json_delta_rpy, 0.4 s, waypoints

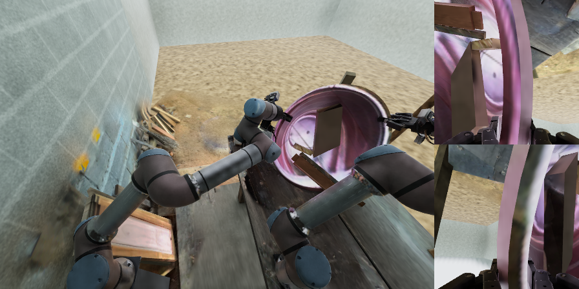R 576 -910 398, 79 55 -28, -59 81 -6, 35. L 616 -435 391, 45 -73 -51, 81 58 -12, 36. Camera -57 -57 926, 67 -1 -74, -3 -100 -1

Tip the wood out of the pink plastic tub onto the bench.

{"right": {"position": {"x": -28.9, "y": -12.9, "z": 21.2}, "rotation": {"roll": -0.5, "pitch": -7.5, "yaw": -1.8}, "grip": 0.00}, "left": {"position": {"x": -20.4, "y": -12.4, "z": 24.2}, "rotation": {"roll": -0.7, "pitch": -7.8, "yaw": -1.3}, "grip": 0.00}}
